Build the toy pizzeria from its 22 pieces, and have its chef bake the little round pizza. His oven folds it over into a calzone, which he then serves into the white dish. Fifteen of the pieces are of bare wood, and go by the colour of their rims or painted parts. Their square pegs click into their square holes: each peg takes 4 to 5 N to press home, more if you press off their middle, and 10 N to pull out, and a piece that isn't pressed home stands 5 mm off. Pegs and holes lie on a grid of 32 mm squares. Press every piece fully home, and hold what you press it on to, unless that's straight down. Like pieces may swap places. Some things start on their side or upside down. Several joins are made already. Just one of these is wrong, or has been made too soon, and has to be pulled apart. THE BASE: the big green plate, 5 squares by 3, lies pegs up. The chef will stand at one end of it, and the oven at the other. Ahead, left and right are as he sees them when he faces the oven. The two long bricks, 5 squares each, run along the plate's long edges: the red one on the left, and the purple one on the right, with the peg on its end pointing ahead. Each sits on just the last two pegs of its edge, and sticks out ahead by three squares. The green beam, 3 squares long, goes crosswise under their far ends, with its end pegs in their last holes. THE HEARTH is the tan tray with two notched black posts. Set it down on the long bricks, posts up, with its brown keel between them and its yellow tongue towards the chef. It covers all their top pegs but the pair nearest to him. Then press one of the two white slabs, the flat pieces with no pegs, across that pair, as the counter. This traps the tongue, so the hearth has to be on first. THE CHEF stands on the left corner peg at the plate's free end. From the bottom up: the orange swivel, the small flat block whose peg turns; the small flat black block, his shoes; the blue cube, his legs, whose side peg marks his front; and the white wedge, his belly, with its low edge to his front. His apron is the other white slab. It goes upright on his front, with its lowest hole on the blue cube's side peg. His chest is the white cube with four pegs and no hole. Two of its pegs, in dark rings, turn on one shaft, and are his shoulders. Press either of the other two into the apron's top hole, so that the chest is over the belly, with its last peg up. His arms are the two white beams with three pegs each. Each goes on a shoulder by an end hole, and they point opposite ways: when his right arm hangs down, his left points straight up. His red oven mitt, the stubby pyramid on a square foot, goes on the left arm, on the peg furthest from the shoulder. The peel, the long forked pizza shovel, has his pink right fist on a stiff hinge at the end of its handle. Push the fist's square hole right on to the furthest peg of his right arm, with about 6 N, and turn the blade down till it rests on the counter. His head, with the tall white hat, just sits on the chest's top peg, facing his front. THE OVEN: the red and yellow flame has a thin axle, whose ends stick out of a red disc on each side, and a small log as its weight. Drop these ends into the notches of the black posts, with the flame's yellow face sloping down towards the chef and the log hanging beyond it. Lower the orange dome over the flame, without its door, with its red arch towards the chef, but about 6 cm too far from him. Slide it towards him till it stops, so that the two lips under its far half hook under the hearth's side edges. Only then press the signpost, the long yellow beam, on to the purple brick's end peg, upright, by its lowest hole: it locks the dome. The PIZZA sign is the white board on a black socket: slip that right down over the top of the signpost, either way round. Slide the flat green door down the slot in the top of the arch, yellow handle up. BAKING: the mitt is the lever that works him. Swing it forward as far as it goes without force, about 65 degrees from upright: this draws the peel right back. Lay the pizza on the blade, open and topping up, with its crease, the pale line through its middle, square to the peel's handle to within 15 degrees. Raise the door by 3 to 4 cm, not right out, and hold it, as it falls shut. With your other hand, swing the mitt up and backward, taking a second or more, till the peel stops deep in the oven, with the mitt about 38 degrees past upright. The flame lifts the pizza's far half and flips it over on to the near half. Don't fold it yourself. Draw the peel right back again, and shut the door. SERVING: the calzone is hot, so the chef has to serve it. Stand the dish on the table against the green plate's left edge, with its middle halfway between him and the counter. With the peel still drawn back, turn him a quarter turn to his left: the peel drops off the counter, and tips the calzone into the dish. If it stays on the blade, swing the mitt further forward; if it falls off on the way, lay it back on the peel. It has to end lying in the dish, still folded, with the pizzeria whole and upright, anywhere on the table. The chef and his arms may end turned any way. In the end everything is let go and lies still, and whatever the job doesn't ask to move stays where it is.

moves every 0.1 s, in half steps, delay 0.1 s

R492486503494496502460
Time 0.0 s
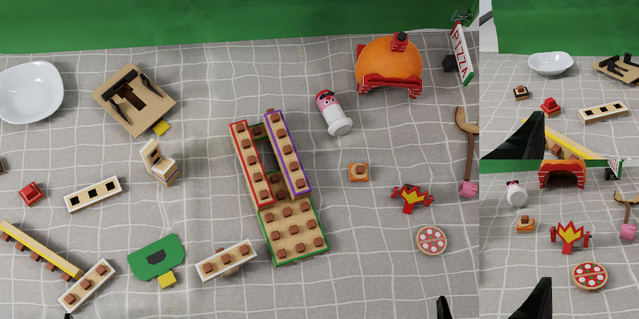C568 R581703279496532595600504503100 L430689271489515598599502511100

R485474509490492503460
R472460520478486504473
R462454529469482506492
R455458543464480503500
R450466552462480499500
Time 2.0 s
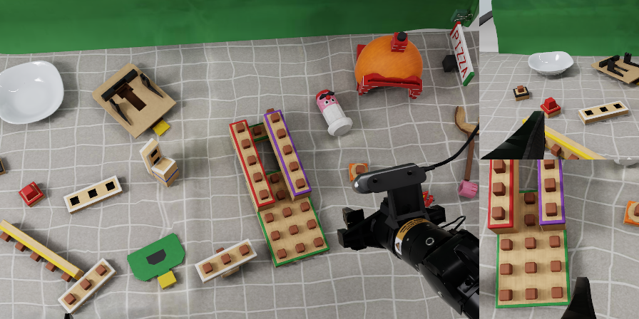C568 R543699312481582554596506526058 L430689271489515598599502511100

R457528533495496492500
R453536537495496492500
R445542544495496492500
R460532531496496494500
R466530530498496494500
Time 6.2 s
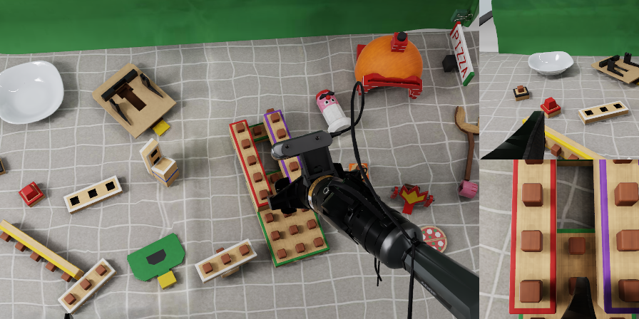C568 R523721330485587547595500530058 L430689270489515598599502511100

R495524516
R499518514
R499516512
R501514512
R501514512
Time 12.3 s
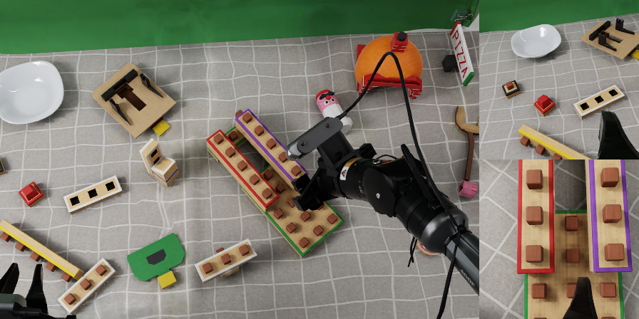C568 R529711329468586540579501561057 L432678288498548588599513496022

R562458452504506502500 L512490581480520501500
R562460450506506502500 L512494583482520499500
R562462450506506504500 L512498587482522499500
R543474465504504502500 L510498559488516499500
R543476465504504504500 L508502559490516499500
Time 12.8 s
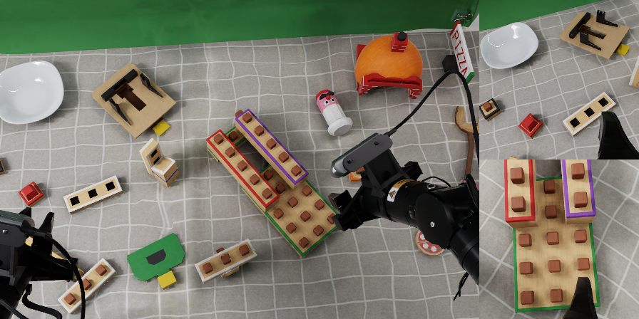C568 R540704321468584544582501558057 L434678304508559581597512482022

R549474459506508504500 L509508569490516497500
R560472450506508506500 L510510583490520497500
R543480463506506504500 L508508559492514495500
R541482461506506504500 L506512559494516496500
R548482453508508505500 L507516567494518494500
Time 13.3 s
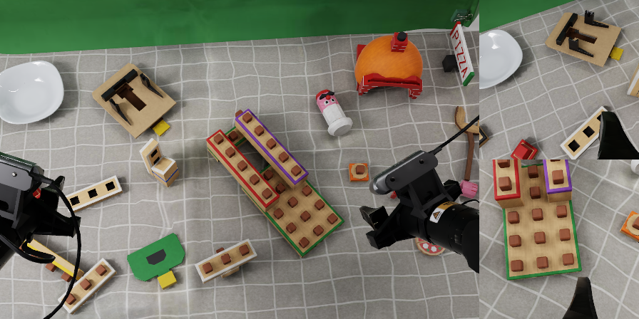C568 R550699313468581548585502553057 L435680317517564575595510470022

R558480446510512505500 L506522581494522496500
R539486459508508505500 L506514557496516496500
R535490456508508505500 L506518557498514494500
R538492449510508505500 L505524563498516494500
R545494439514510505500 L504530577499520492500
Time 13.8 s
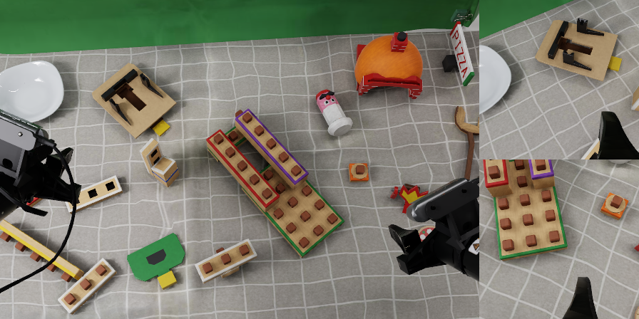C568 R560696305469577555588502547057 L435685330527567570591506459022

R529496456510508503500 L504522552500516494500
R519500465508506503500 L504524550503516492500
R516502469506506502500 L504530558503516492500
R519504465508506503500 L503538570503518490500
R512504475506504500500 L504526550503514492500
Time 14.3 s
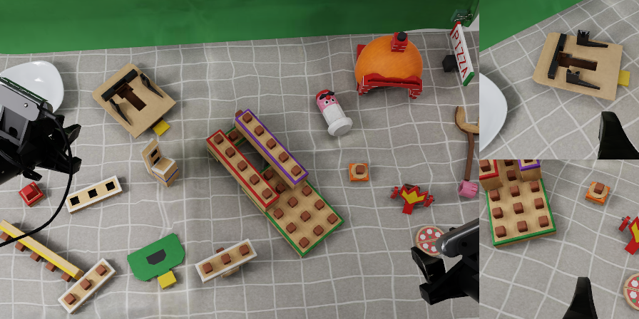C568 R566695296471572563591501541057 L434694345537565566586502449022

R503502484 L505528546505514492500
R501500492 L504534552507516492500
R500502496 L501546562507518490500
R500502496 L501532544505514492500
R500502496 L501534540507514490500
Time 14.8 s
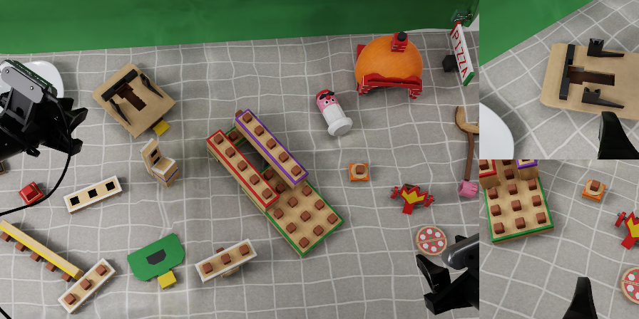C568 R567695294471571564591500541057 L434704356546562563581500441022

R500502496 L501540546511516491500
R500502496 L500550554513516489500
R500502496 L501536538509512491500
R500502496 L502530530509510491500
R500502496 L502526528511510493500
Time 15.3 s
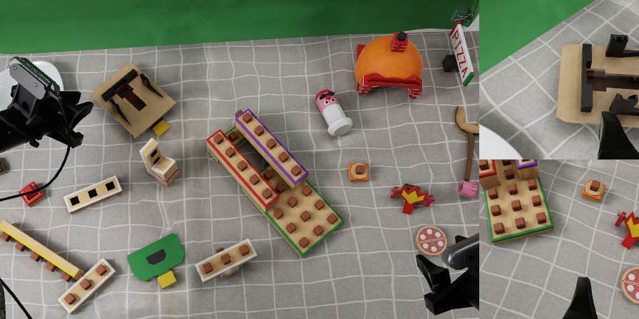C568 R567695294471571564592500540057 L433714364554557562576499435022

L502526528511510493500
L502526524509510493500
L503520520507508492500
L503506512506506494500
L507500511504504494500
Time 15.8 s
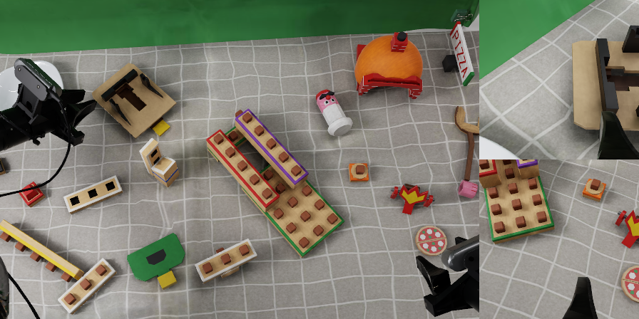C568 R567695294471571564592500540057 L432720368558553562573500432022

L511498511504504496500
L513500513504504496500
L515502513504504496500
L517502513502502496500
L519500513502502496500
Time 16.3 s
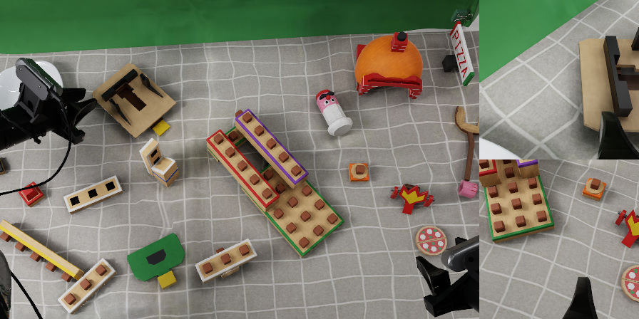C568 R567695294471571564591500540057 L432723371558552562573501431022

L517496509
L512494507
L508492507
L508492507
L508492505
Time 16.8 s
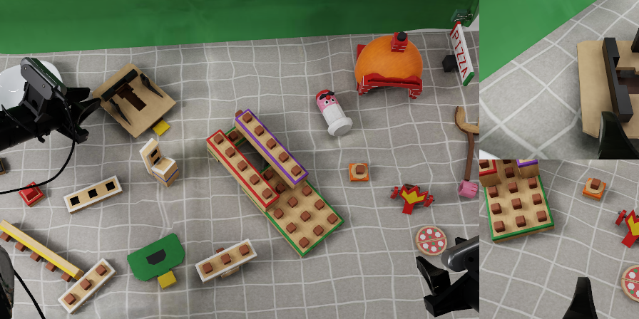C568 R567695294471571564591500540057 L433723371559552562572501431022

L508492505
L508492505
L508492505
L508492505
L508492505
L508494505
L506496502
L504498500
L504498500
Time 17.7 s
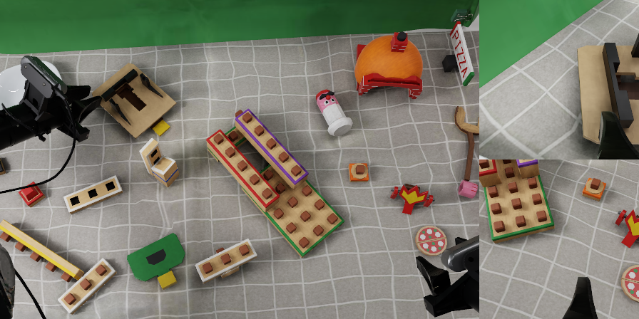C568 R567695294471571564591500540057 L434722372559551563572501431022

hold
hold
L504498500
L504498500
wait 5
L512508507
L519514511
L519514511
L515514515
L509512517
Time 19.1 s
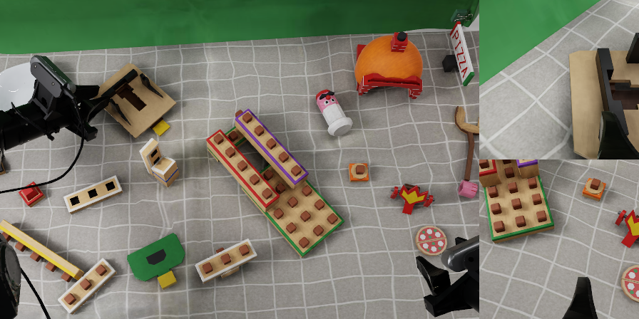C568 R567695294471571564591500540057 L437724373561550561571500430022

L507510519
L505510516
L505510516
L503508512
L503508512
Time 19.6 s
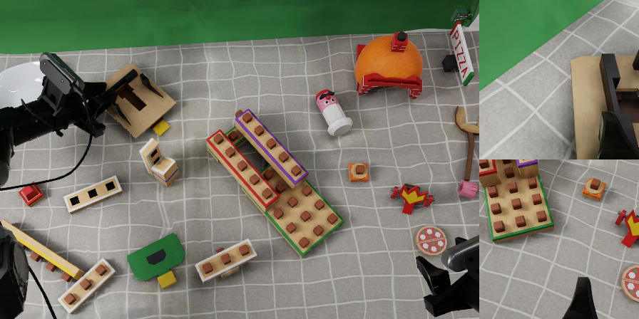C568 R567695294471571564591500540057 L440726376561550562571501430022

L501508510
L499506508
L498504506
L496502504
L496502504
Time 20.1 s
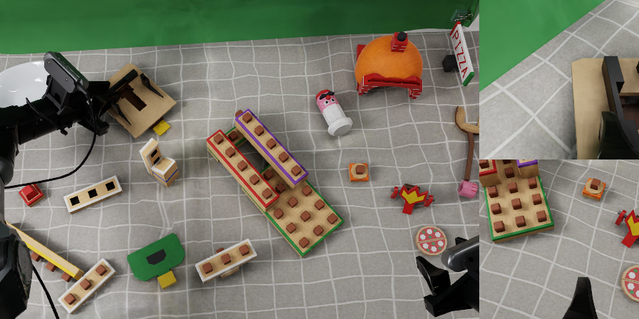C568 R567695294471571564591500540057 L441727377561550562571501430022

L496502504
L496502504
L496502504
L496502504
L496502502
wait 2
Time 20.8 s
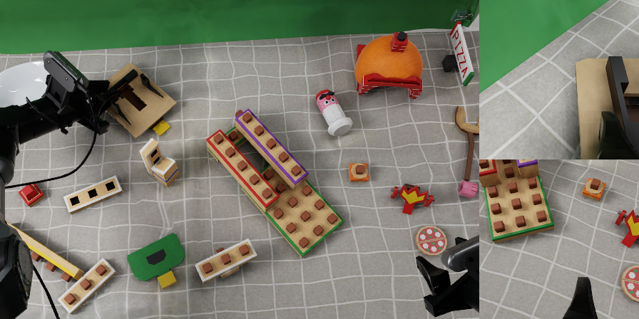C568 R567695294471571564591500540057 L440727377560550562572501430022

hold
L498500500500500500478
L498500500500500500478
L498500500500500500492
L498500500500500500492
L498500500500502500491
L498494500
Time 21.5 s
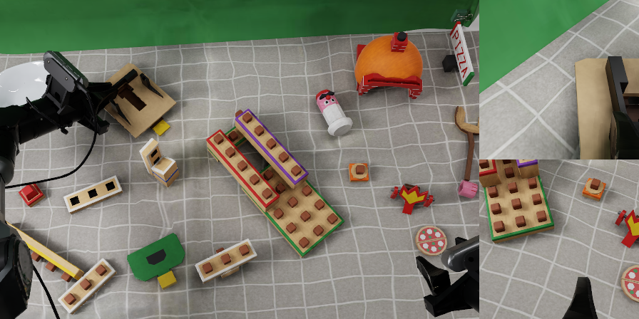C568 R567695294471571564591500540057 L440727377560550563572501431010

L498486498
L498468496
L500452496
L502454496
L502460496
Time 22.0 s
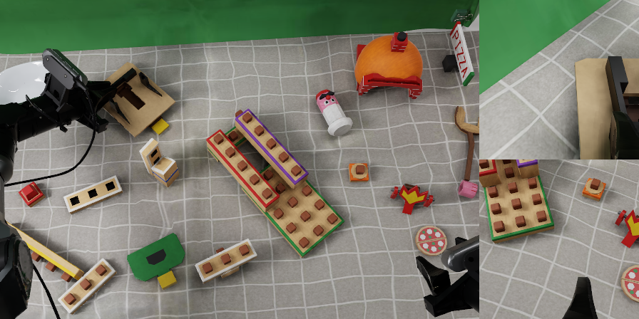C568 R567695294471571564591500540057 L440725377559551562572500431010

L502468496
L502476496
L502476496
L502476496
L502476496
L502476496
L502476496
L502480496
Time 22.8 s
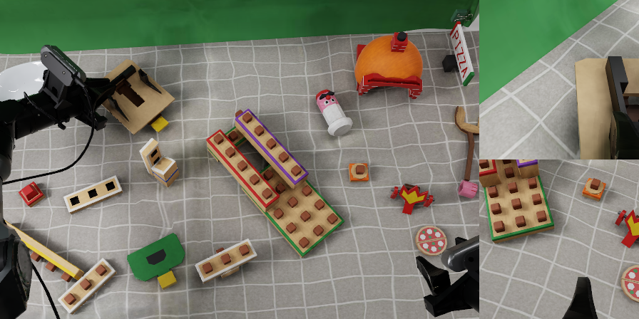C568 R567695294471571564591500540057 L440723377560551562572500430010

L500486498
L500494500
hold
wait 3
L510480499
L520460497
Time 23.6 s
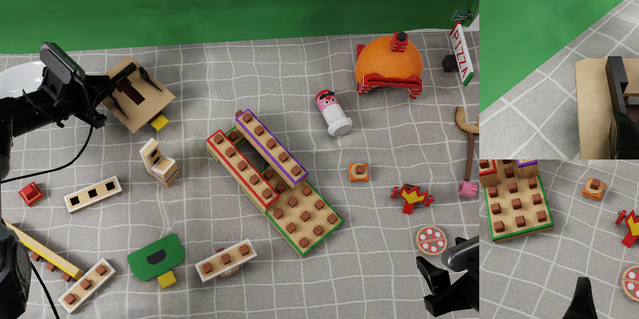C568 R567695294471571564591500540057 L441721377561550562571500430010

L551440492500502498491
L581428486502504496491
L596446479502506496491
L594466477
L584480478500502498491
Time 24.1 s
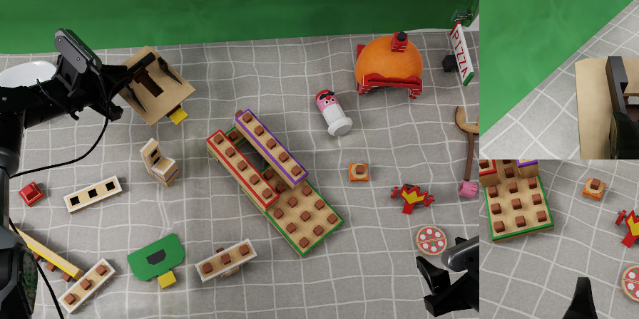C568 R567695294471571564591500540057 L453709374564549560568501427010

L578488478
L578490476502500498491
L578492474502500498491
L579496468502502498491
L575498461
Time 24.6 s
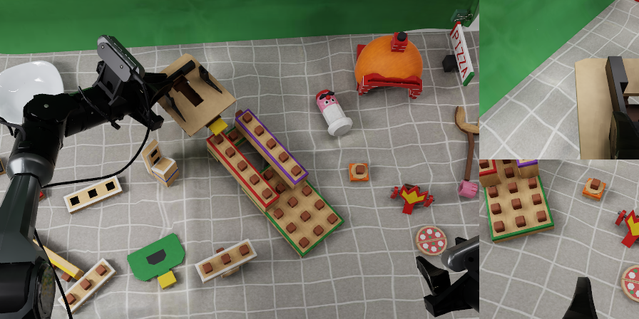C568 R567695294471571564591500540057 L472705367566548557566499425010

L573500459502500500491
L571502455502500502491
L568504453500500502491
L562504452
L541504467
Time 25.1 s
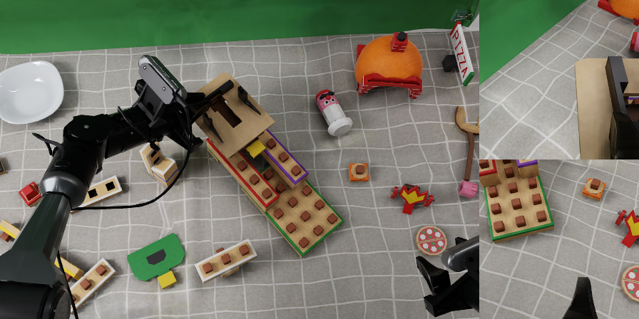C568 R567695294471571564591500540057 L487705357568549555564499423010

L532508472500498502491
L524512474
L524514474500498504491
L522514476
L515510481
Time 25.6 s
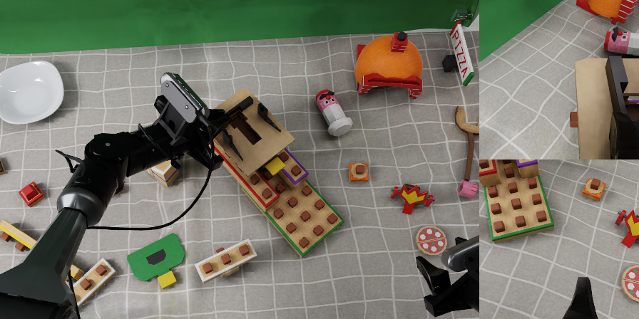C568 R567695294471571564591500540057 L493706351568549555563500423010

L507516490
L502520498
L500524500
L500528500
L500534498
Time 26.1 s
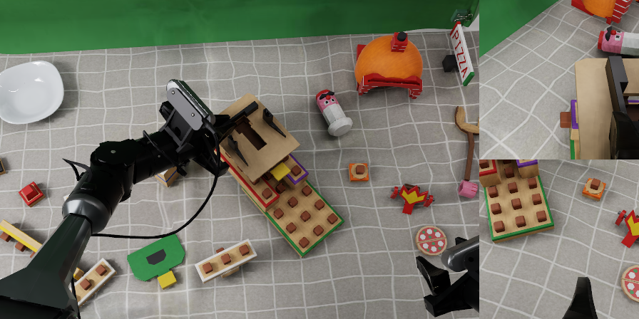C568 R567695294471571564591500540057 L494706350567548556563501423010

L500534498
L500528498
L500524498
L500520498
L500522498
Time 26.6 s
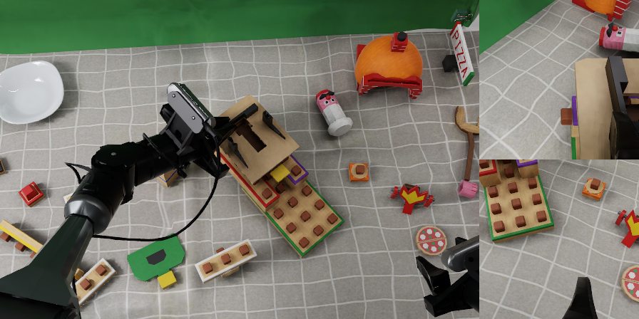C568 R567695294471571564591500540057 L494708350567548556564501423010

L500520498
L500520498
L500520498
L500522498
L500522498
L500518498
L500514498
L500512498
L500512498
L500512498
L500510500
